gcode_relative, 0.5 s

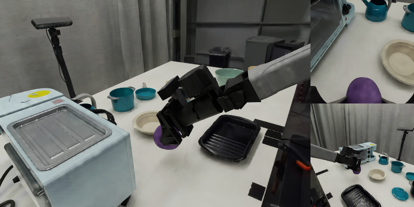R 531 97 83, 81 9 -58, 12 -99 2, 51. Camera 291 506 443, 50 -74 -45, -84 -54 -5

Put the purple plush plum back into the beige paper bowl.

G91 G1 X0.3 Y0.1 Z0.8 A-0.2 B-0.1 C0.0 S33.2
